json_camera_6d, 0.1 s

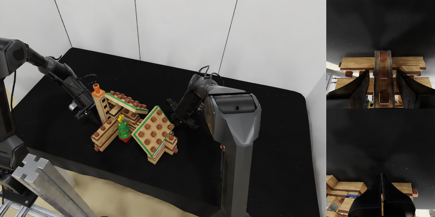R 42 64 843, -35 63 70, 67 69 -28, 0. L -229 38 852, 60 74 30, 54 -65 54, 46. Camera 736, 0 -63 -77
{"right": {"position": [0.042, 0.064, 0.843], "rotation": [0.658, -0.370, 0.656, 0.669, 0.687, -0.284], "gripper": 0.000}, "left": {"position": [-0.229, 0.038, 0.852], "rotation": [-0.592, 0.158, 0.790, 0.541, -0.648, 0.535], "gripper": 0.046}}

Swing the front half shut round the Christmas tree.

{"right": {"position": [0.042, 0.064, 0.843], "rotation": [0.658, -0.370, 0.656, 0.669, 0.687, -0.284], "gripper": 0.000}, "left": {"position": [-0.225, 0.043, 0.854], "rotation": [-0.592, 0.158, 0.790, 0.540, -0.650, 0.534], "gripper": 0.046}}
